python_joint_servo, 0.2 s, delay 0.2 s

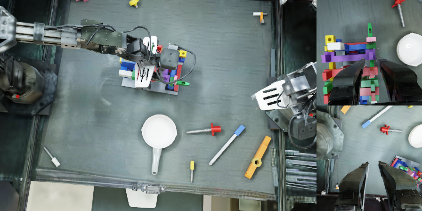R joints 20 -37 28 0 91 -89, -65 -285 265, -4 12 -99, -34 93 13, 18. L joints 6 5 13 -8 41 16, 32 -3 163, -4 -50 -86, -99 10 -1, 21. Camera -272 -11 1031, 23 1 -97, 7 -100 0
right.servo_j([0.348, -0.641, 0.482, 0.005, 1.584, -1.549])
right.gripper.move(0.018)
left.servo_j([0.097, 0.094, 0.224, -0.131, 0.719, 0.273])
left.gripper.move(0.021)

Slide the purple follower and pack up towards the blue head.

left.servo_j([0.095, 0.131, 0.224, -0.137, 0.687, 0.276])
left.gripper.move(0.020)
